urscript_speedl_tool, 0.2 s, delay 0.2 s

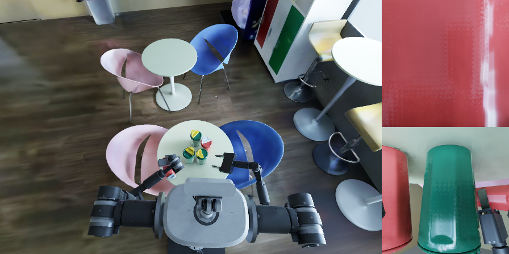R 178 1383 566, -83 46 31, -35 0 -94, 80. L -172 1398 551, -21 95 23, 96 16 24, 75. Camera 1456, 0 85 53, 100 0 0

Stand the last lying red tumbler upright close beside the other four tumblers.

speedl(in_tool([0.000, 0.000, 0.000, 0.00, 0.00, 0.00]), a=5) # right
rq_move(0) # right
speedl(in_tool([0.094, 0.024, 0.000, -0.41, 0.03, -1.77]), a=5) # left
rq_move(149) # left
